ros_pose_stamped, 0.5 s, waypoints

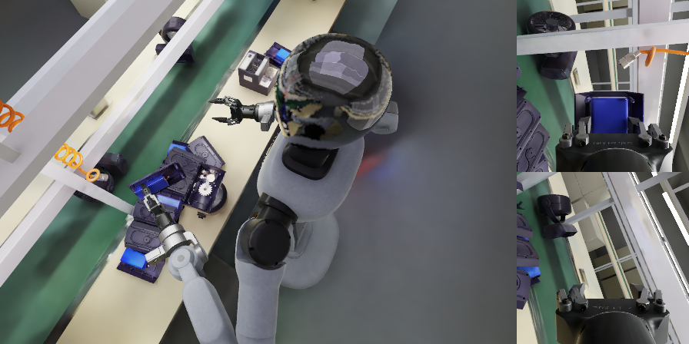R 401 -154 1032, 94 31 -15, 25 -34 91, 70. L 426 221 1060, 88 -45 -18, 13 -12 98, 54. Camera -23 288 1911, 16 -32 -93, -89 -45 0
right_pose: {position: {x: 0.4007, y: -0.1543, z: 1.0324}, orientation: {x: 0.561, y: 0.509, z: 0.596, w: 0.267}}
right_gripper: {position: 0.0705}
left_pose: {position: {x: 0.4257, y: 0.2206, z: 1.0602}, orientation: {x: 0.664, y: 0.384, z: 0.347, w: 0.540}}
left_gripper: {position: 0.0542}

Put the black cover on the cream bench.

right_pose: {position: {x: 0.4131, y: -0.0639, z: 1.0428}, orientation: {x: 0.513, y: 0.556, z: 0.580, w: 0.301}}
right_gripper: {position: 0.0709}
left_pose: {position: {x: 0.4927, y: 0.1250, z: 1.0462}, orientation: {x: 0.666, y: 0.406, z: 0.347, w: 0.521}}
left_gripper: {position: 0.0403}
